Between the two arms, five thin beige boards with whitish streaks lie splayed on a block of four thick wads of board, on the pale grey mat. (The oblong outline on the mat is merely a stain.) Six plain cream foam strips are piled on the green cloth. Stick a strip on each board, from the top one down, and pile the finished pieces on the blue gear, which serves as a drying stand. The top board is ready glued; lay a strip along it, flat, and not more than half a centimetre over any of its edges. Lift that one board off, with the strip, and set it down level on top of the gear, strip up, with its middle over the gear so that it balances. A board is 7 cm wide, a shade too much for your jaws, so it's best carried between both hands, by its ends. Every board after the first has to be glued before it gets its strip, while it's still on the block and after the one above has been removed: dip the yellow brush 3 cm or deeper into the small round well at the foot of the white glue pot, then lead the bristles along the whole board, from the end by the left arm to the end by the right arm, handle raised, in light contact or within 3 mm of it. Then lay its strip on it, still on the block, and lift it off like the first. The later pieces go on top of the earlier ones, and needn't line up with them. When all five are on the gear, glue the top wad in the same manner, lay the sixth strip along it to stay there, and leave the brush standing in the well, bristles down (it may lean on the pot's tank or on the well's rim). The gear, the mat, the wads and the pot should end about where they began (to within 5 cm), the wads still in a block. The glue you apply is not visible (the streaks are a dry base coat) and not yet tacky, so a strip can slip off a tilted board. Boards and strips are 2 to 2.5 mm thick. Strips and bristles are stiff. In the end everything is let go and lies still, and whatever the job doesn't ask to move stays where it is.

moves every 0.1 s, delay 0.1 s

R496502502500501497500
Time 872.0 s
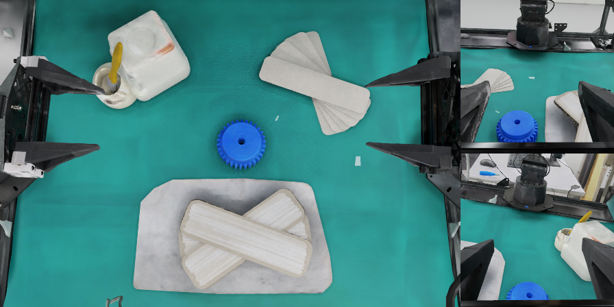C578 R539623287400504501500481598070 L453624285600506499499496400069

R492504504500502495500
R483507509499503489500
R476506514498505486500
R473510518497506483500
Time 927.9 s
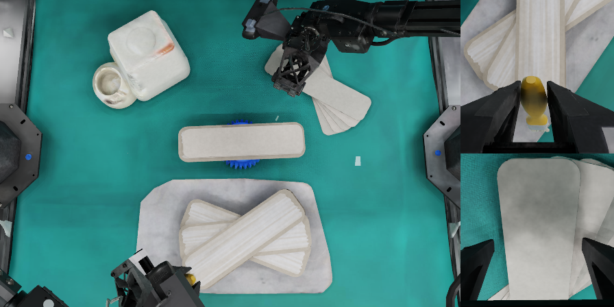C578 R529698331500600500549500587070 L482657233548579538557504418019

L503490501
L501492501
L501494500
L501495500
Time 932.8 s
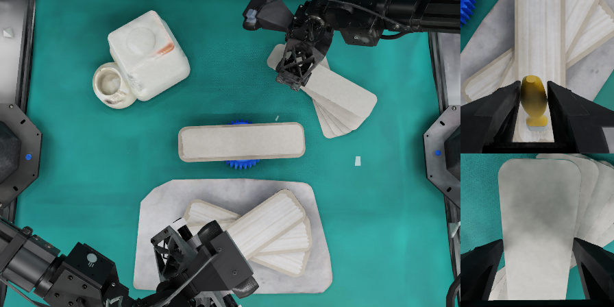C578 R530689330501600499549500587055 L496659245547582534556503417019

L531495518502500495500
L531495518502500495500
L531495518501500495500
L531494519501500495500
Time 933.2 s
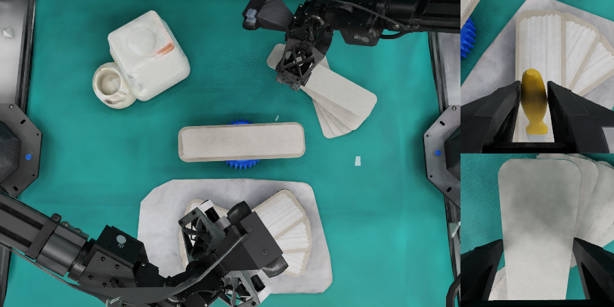C578 R530689330501600499549500587055 L507659252550579536556503417019

L531494519501500495500
L531493519502500495500
L531493518501500495500
L531494518502500496500
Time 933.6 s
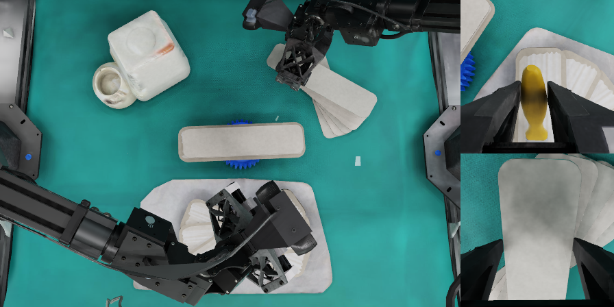C578 R530689330501600499549500587055 L516660258552576538556503417019

L532492518501500495500
L531491519501500495500
L531491519501500495500
L531490519502500495500
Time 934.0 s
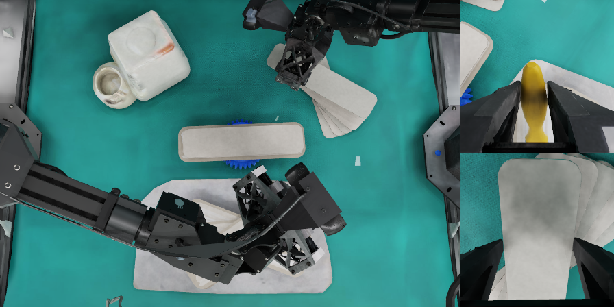C578 R530689330501600499549500587055 L526660265554574539556503417019

L531490518502500494500
L531490518502500494500
L531489519501500494500
L530489519501501495500
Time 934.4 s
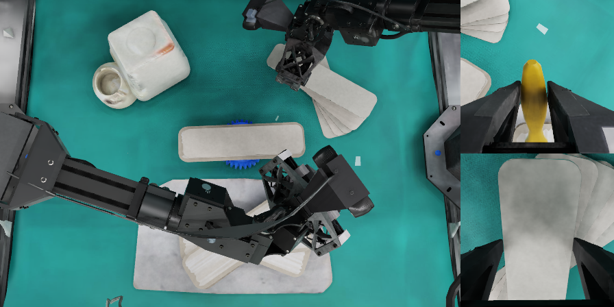C578 R530689330501600499549500587055 L537660272558570542556503417019

L524480515501500495500
L518470510500500496500
L502468509500500496500
L488471510499499496500
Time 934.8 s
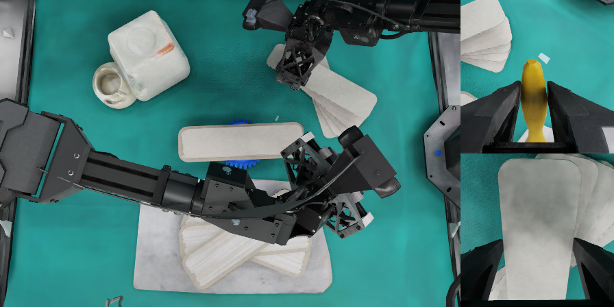C578 R530689330501600499549500587055 L542657276558569543556504417019

L474474514499499495500
L467472518500499494500
L463475520500499494500
L475480514500499495500
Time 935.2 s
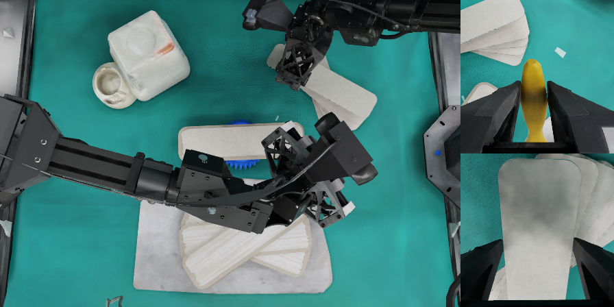C578 R530689330501600499549500587055 L532654281559568544557504418019

L475481511500499496500
L469483512500499496500
L463482515500499495500
L473483511500500495500
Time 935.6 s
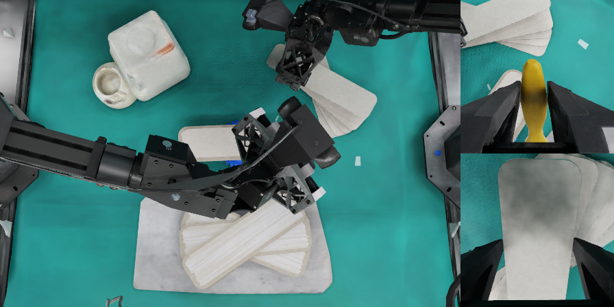C578 R530689330502600499549500587055 L521653286559567545558503419019

L472484512500499496500
L467487511500499497500
L461485513501499496500
L472487510501499496500
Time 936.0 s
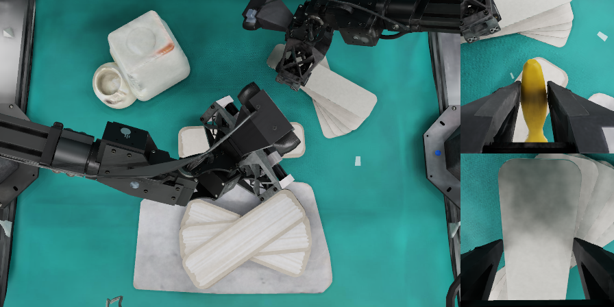C578 R530689330502600499549500587055 L510651290560565547559503420019

R500498497 L472488511500499497500
R499497495500498500500 L467490511500499497500
R498494493500497501500 L461489514500499497500
R498494494500497501500 L471491510
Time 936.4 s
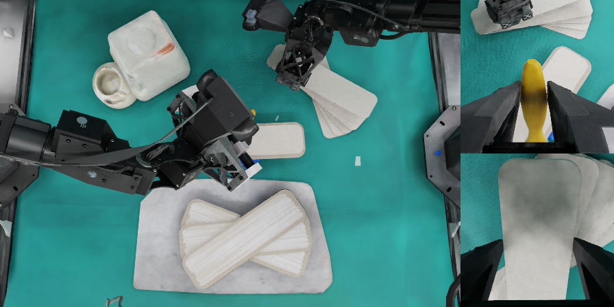C578 R529689330502600499548500588055 L499649294560564548560503420019

R496488486500493501500 L471492511501499497500
R493482477500490501500 L467494512
R491477471501487501500 L462493514
R493481477501490501500 L472495511
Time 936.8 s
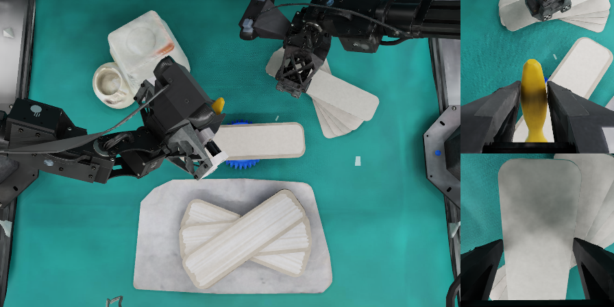C578 R528686324503600499540500592055 L488647297561562549561502421019

R490481475500490502500 L472496512500498498500
R488480472500488502500 L467498512
R485478465501486502500 L462497515501498498500
R487481472501489503500 L473498512
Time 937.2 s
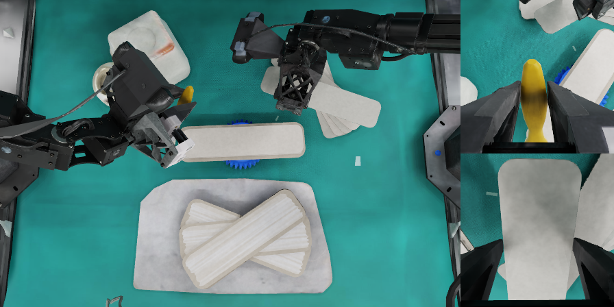C578 R525682315504600499528500596055 L476646302561561550562502422019

R487483472501489503500 L473500513
R485483469500488502500 L469501516501499499500
R482483463500486502500 L464502519501498499500
R487486471500489502500 L474502514
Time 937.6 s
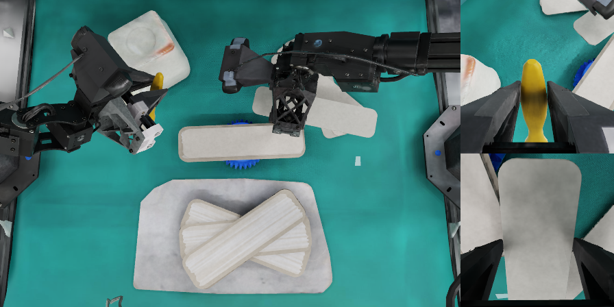C578 R520678304503600499514500599055 L466645307562559552564501423019

R487490471500489502500 L475503516501499499500
R485491469500488501500 L472506519
R482492462500486501500 L468505524502499499500
R488495469500490500500 L477506518
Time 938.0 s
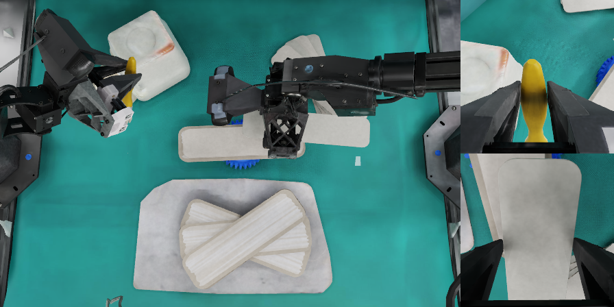C578 R515676294502600500501500600055 L456645314562557553565501424019

R487496470500490501500 L480508519500498500500
R485498468500489500500 L479512524
R483498462500487500500 L476512530500498500500
R487498470500490500500 L482510523
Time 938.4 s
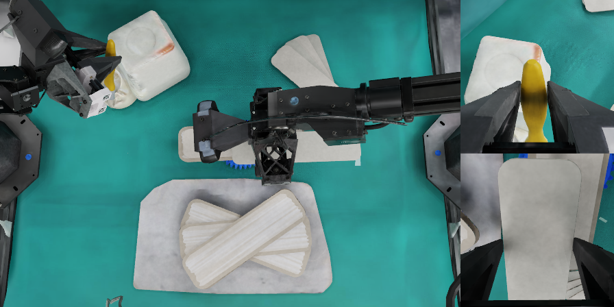C578 R510675283502600500489500599055 L448647322562556555566501425019

R487498470500489501500 L489511518500498500500
R485499468500489501500 L493512516
R482500462500487501500 L493512519
R487499469500489500500 L495510515
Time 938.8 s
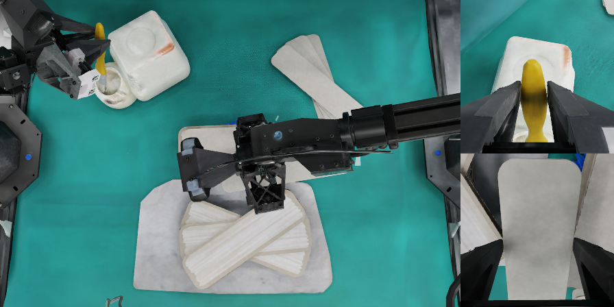C578 R505676272502600500476500597055 L444649329562555557567502426019

R487499470500489501500 L498509507498499500500
R485500469500489501500 L501508501
R483501463500487501500 L501508500
R488500469500490500500 L502507500
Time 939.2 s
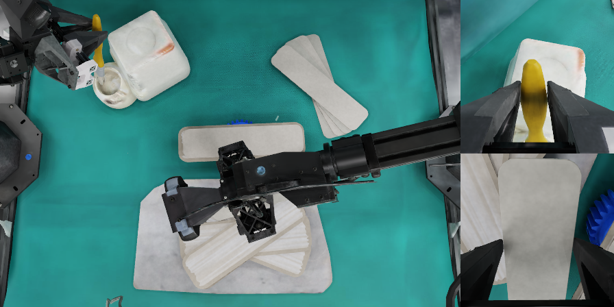C578 R500677262502600500464500593055 L443649331562554557567501426019

R488500469500489501500 L501506500
R486501467500488501500 L501506500
R484502464499487501500 L501506500
R488500470499490501500 L501505499
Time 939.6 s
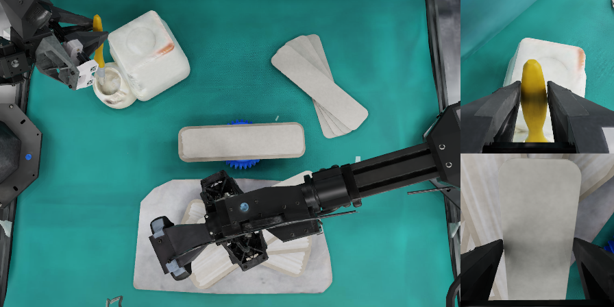C578 R495679251502600501452500588055 L443650331561555557567501426019

R491502475500491501500 L500504500
R491502478500492501500
R491502480499492501500
R493501481499493501500
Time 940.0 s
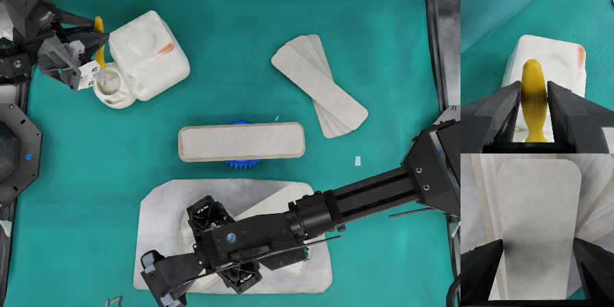C578 R492682244502600501444501583055 L443651331561556556567500426019

R496498487499495501500
R497499492500497501500
R498500494
R499502495
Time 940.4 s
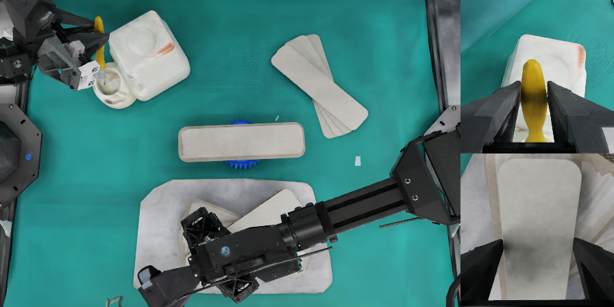C578 R491684242503600501441501581055 L443651331561556556567500426019

R499503494
R498501495
R500502496
R500502497
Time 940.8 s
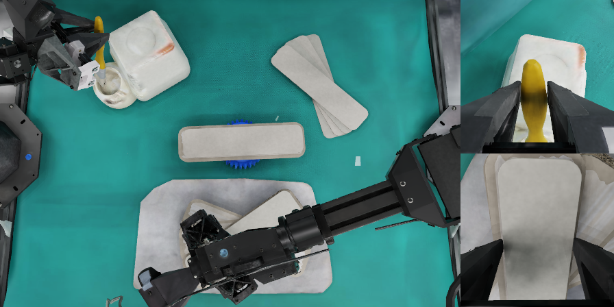C578 R491686241502600501441501581055 L443651331561556556567500426019

R500500497
R502499497
R502497497
R502497497
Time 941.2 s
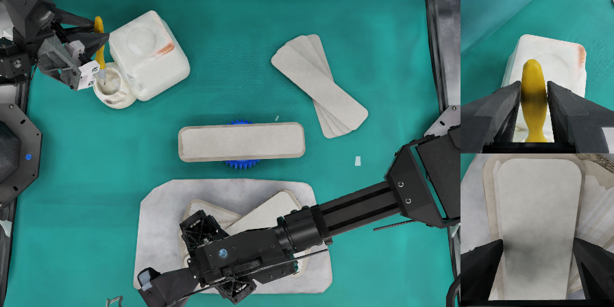C578 R490687241502600501441500581055 L443651331561556556567500426019

R502497498
R502497497
R502497498
R502497500
R501498500
R500496500
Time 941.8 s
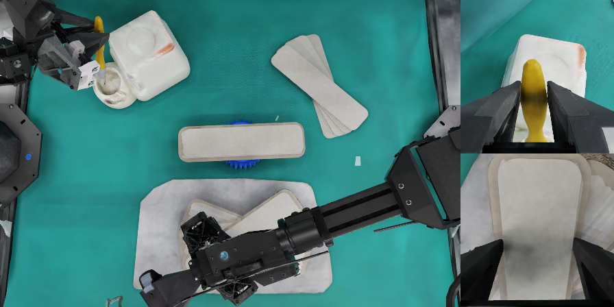C578 R491688240502600501440500580055 L443651331561556556567500426019

R500496499
R500496500
R500497500
R499497499
R499497500
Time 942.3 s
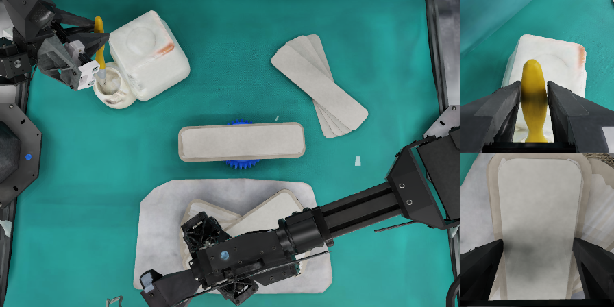C578 R491687240502600501440501580055 L443651331561556556567500426019

R499497500
R499497499
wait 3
R499499500500499500490 L500502499503499498490
R499500500 L500503499505499497490
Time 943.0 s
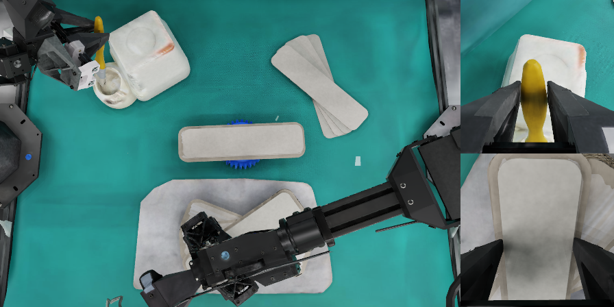C578 R491687240502600501440500580055 L443651332561555558569499428019

R499501500 L501507497508500497490
R499502499 L501511497510500497490
R499502499 L501517498508501500490
R500503499 L501520499507503502490
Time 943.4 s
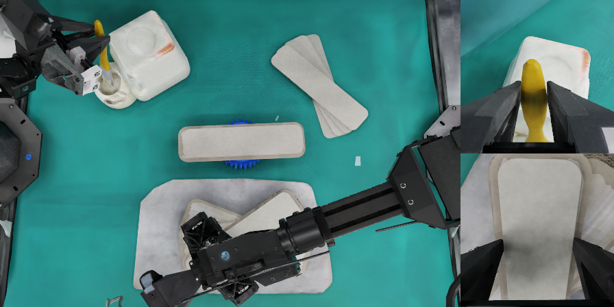C578 R491687240502600501440500580055 L443655331562547562571500430019

R500503500 L500522500504502502490
R500502500 L500523500503502501490
R501503500500499500514 L500518500503502501490
R501503500500499500512 L500513500503502502490
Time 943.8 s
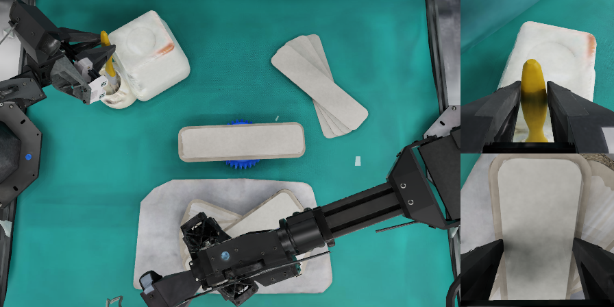C578 R491687240501600501440500580058 L443663331563547562570501429019

R501503500500500499507 L500506501503501502490
hold
R501494500 L499499500502500500532
R500488500 L499499500501500500532
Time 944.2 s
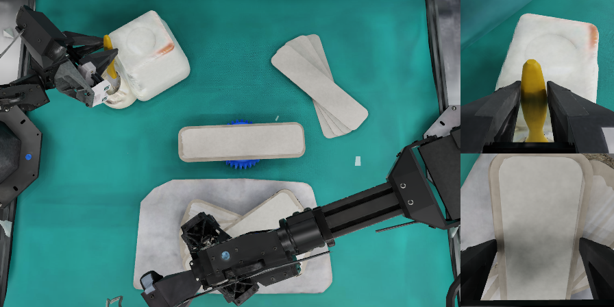C578 R491687240502600501440501580065 L443665331562547563570503428027

R506484505499500501500 L500499500501500499522
R511481509498500503500 L499499500501500499505
R521485517498501504460 L497498498
R529493523498501503460 L495496495
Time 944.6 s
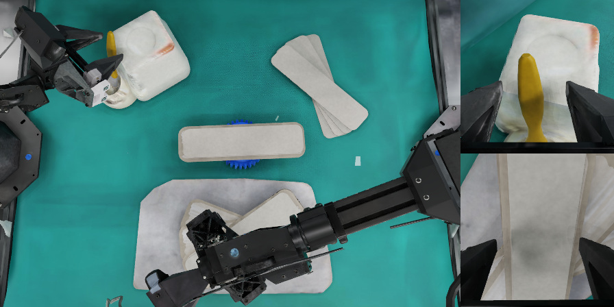C578 R496682242500600500439500579051 L443664331563546563570503428050

R531497527498502502473 L495495494
R532498529498502502493 L492494489
R533500529498502502500 L489493485499500501500
R533501528498502502500 L488492481
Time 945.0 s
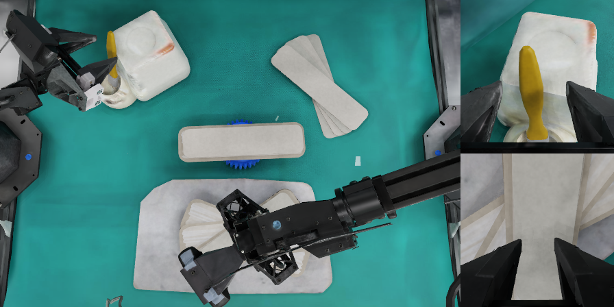C578 R507680250496600497439500579025 L440662328563546563569505428050

R523502520498502501500 L492496487
R524505520498502501500 L498502483496499502500
R528507523498502501500 L502506477495500504500
R533508526498502502500 L506505469494502504500
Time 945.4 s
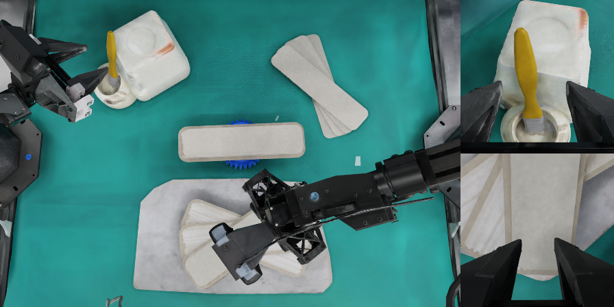C578 R517679257493600494440500580025 L437662321561550562569505428050

R523507521 L507501478496501503500
R523512519499502500500 L510503475495501504474
R527517521498502500500 L512506470494500505474
R531519524498503501500 L515507461493502506485
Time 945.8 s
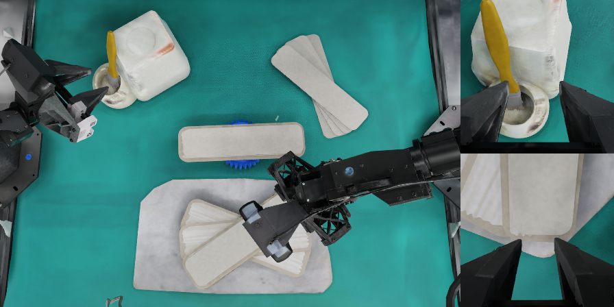C578 R526680263489599492440500580025 L439665312558557558568505427026

R522516519499503500500 L512504471495501504500
R515517512499502499500 L512504472495501504500
R512520509 L513506469494500504500
R512522509499502499500 L516508461493502505500
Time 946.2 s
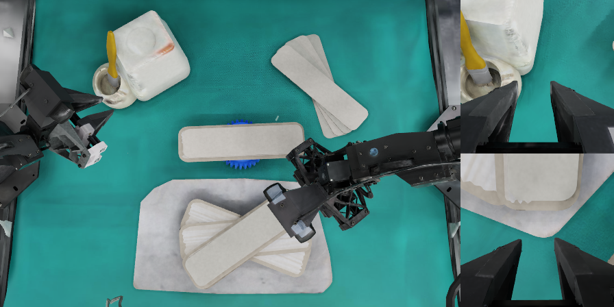C578 R532684268486599491441499581025 L443668301555564553567505426024

R509519508 L512505471495501504500
R502515504 L512504471494501504500
R497513499 L513506467493501505500
R495515496 L515508460493502506500
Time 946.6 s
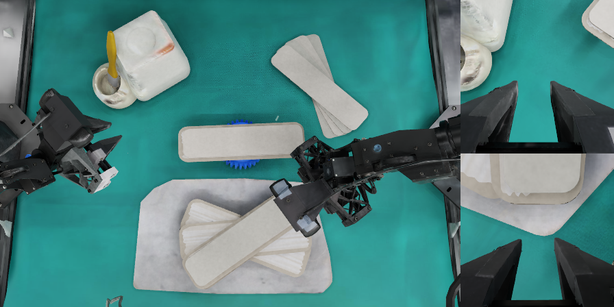C578 R533686269485598490442499581025 L446671291550572548566505425024

R495514497500501497500 L512505471495502504500
R495512497 L512504470495502504500
R495512497 L514506466494501505500
R495512497 L515508459493502506500
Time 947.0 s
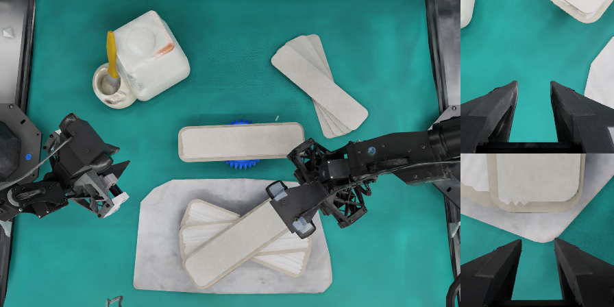C578 R531688268485598490442499581025 L449674280545578543564505424024

R497511498500501497500 L512504470494502503500
R498510498 L512504470494501503500
R499510499 L514505465493501505500
R499510499 L516507459493502506500
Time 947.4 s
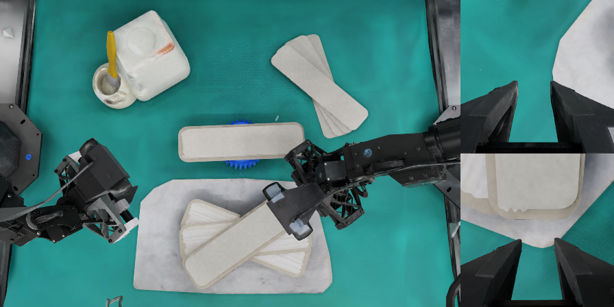C578 R530688267485598490442499581025 L452678269539584537563505423024

R499510499 L512503470494501503500
R499510499 L512504470494501504500
R500507499 L514505464493501505500
R500504500 L515506459492502506500
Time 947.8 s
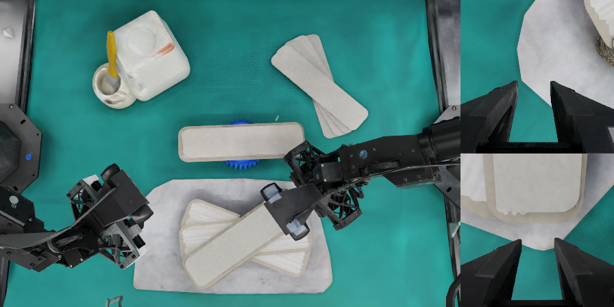C578 R530690267487599490443500582025 L456681258533589532562505422024

L512502469494502503500
L512503469494501503500
L514504465493501504500
L515505458492501505500
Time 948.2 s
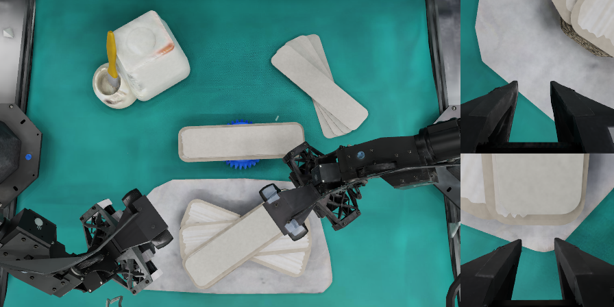C578 R530690267487599490443501582025 L459685247526593525560505421024

L512502469494501503500
L512501468494501503500
L514502464493501505500
L515503461492501505500
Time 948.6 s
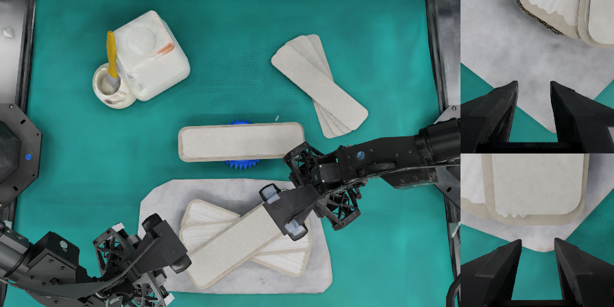C578 R530690267487599490443501582025 L462688236519596520559505420024

L512500469494501503500
L514499475494501502500
L515499478495501502500
L516499481495500501500
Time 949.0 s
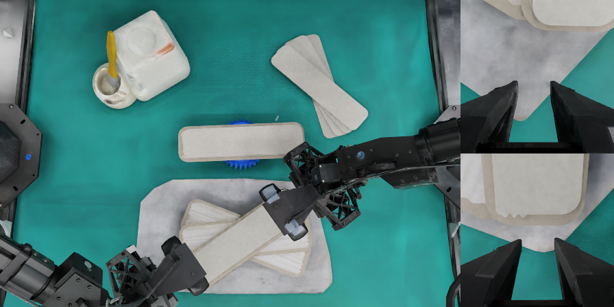C578 R530690267487599490443501582025 L465691228512598515558505418024

L514497486496500500500
L514496493496500499500
L515495499497499498500
L516494503497499497500
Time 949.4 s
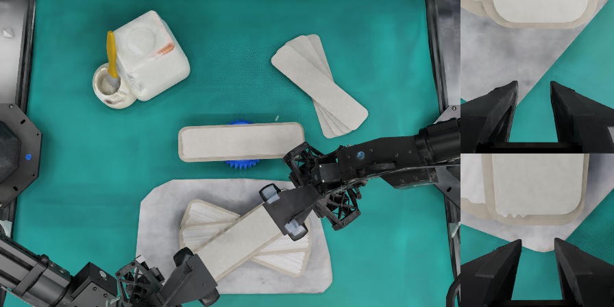C578 R530690267487599490443501582025 L467693225510599513557505418024

L516493503497499497500
L514493501498499497500
L514493501498499497500
L514493502498499497500
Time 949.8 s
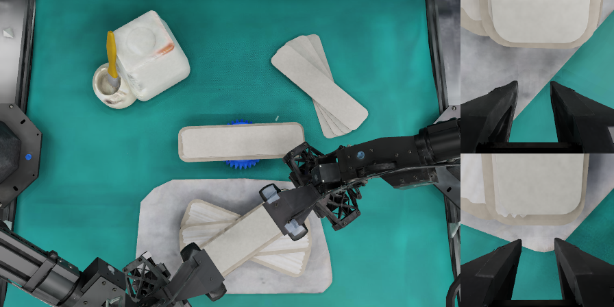C578 R530690267487599490443501582025 L469694226510599513557505418024

L513492501497499497500
L512491500497499497500
L510490498498500497500
L509490498498500497500
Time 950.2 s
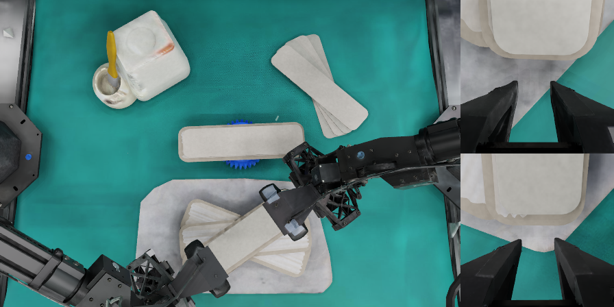C578 R530690267487599490443501582025 L470695227509599513558505418024

L509490498498500497500
L509490498498500496500
L507492499498500497500
L505492500
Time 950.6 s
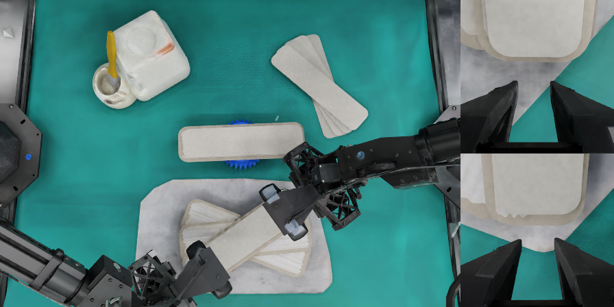C578 R530690267487599490443501582025 L471694227510599512557504418024

L504493500
L502494499
L501496498
L500498499
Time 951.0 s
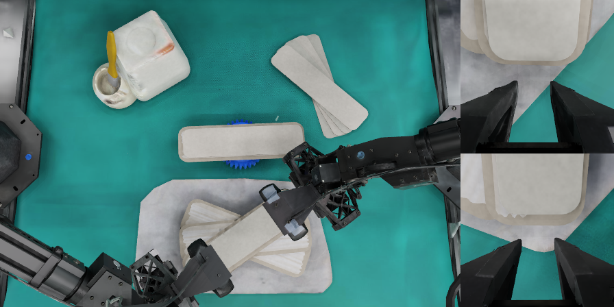C578 R530690267487599490443501582025 L472693227512599511558502418024

hold
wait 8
R499500498 L501501502
R498500497 L503500503
R494500495 L506500506
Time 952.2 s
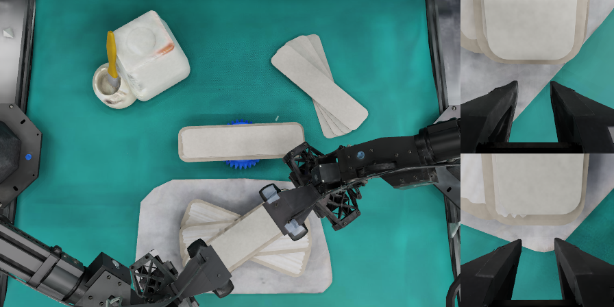C578 R530690267487599490443501582025 L472693227512599511557502418024

R492500492 L509501509
R491500490 L511501510
R491500490 L512500509
R493499492 L513500508
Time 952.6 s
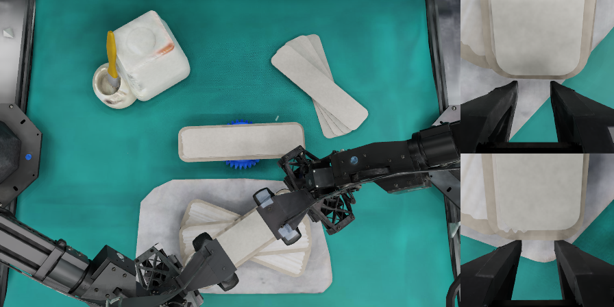C578 R527690265487599490443501582025 L474692230512599511557502418024

R494499494 L513501508
R495499494 L514502511
R496499494 L515503513
R496498493 L514504513
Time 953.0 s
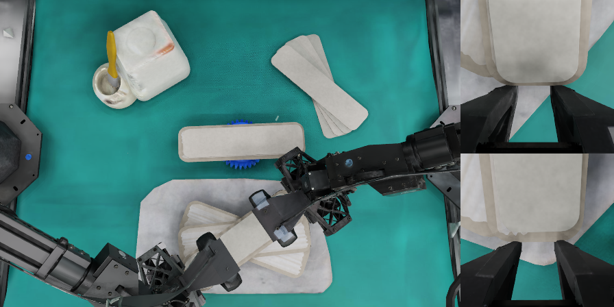C578 R527691265489599491443501582025 L475692229512599509555501417024

R495498493 L514504513501497499500
R496498493 L514503514501497499500
R496497493 L514503514501497499500
R495493493 L514499514501497499500
R495488493 L514495514501497499500
R495484493 L514490514501497499500
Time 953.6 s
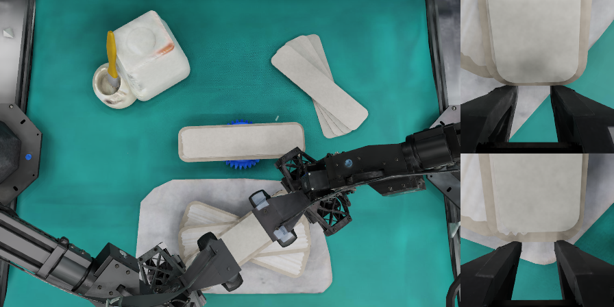C578 R527690265490599491443501582025 L475691229511599510555502417024

R494480493499499503500 L514487513501497499500
R493479492499499504500 L514486512500497498500
R492480493499499504500 L514486512500497498500
R493484493499499504500 L514489512500497497500
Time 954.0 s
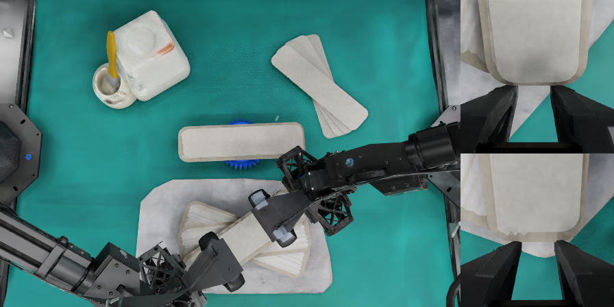C578 R527688265491599492443502582025 L475689229510599510555503417024

R493487493499499504500 L515492512500496497500
R493488492499499504500 L515494512500497497500
R493489492499499504500 L514494512500497498500
R493489492498499504500 L514494512500497498500
